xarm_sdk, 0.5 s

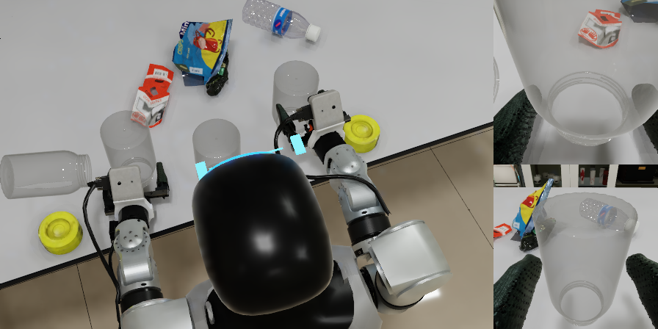R 390 -167 107, 98 10 -15, 10 -99 0, 70. L 381 141 26, 95 -13 -29, -14 -99 0, 72. Camera -213 107 967, 50 -15 -85, -28 -96 0
right.set_servo_cartesian([390.4, -167.1, 106.9, -178.6, -81.5, 4.5])
right.set_gripper_position(809)
left.set_servo_cartesian([381.2, 140.7, 26.2, 179.5, -73.0, -7.4])
left.set_gripper_position(829)

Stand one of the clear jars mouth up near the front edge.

right.set_servo_cartesian([385.2, -167.7, 109.6, -178.6, -81.5, 4.6])
right.set_gripper_position(850)
left.set_gripper_position(762)
